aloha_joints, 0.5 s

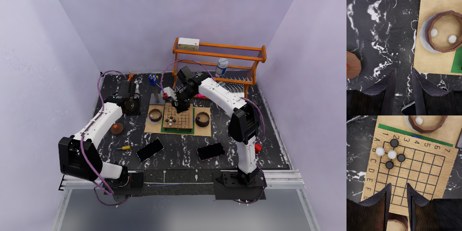R joints 35 120 111 -63 -34 -58, 333 20 141, -11 61 -78, 99 17 -1, 22. L joints -13 82 64 -40 -7 -10, 327 243 131, 52 0 -85, -1 -100 -1, 21. Camera -117 18 845, 51 3 -86, 0 -100 -4
[-0.224, 1.431, 1.115, -0.707, -0.122, -0.181, 0.23, 0.615, 2.091, 1.935, -1.091, -0.600, -1.019, 0.24]

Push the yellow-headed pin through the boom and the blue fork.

[-0.224, 1.431, 1.115, -0.707, -0.122, -0.181, 0.23, 0.617, 2.059, 1.913, -1.092, -0.626, -1.029, 0.23]
